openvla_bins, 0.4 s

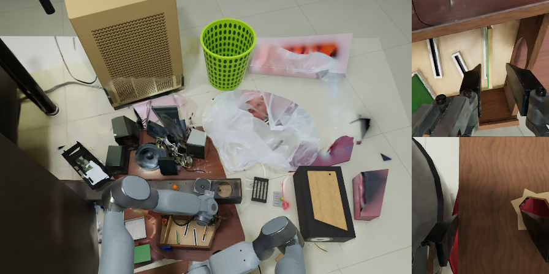R -186 675 1278, -55 52 65, -25 -85 47, 69. L 1 412 1389, 2 48 88, 97 19 -12, 26. Camera 1528, -2 -48 -88

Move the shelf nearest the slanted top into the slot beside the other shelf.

128 128 128 128 129 127 206 128 139 145 128 128 128 65
